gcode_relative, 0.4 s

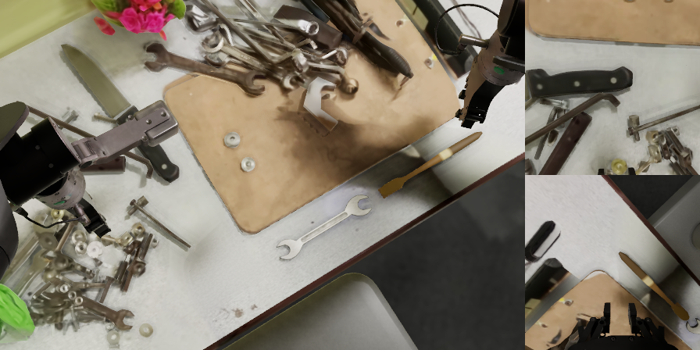R 320 -357 90, 0 0 -100, -71 70 0, 22. L 468 164 40, 1 0 -100, -100 -8 -1, 31. Camera 188 49 941, 21 -13 -97, -51 -86 0

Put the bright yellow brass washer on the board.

T2 G91 G1 X-0.6 Y1.0 Z-21.5 A0.0 B0.0 C0.3 S30.7
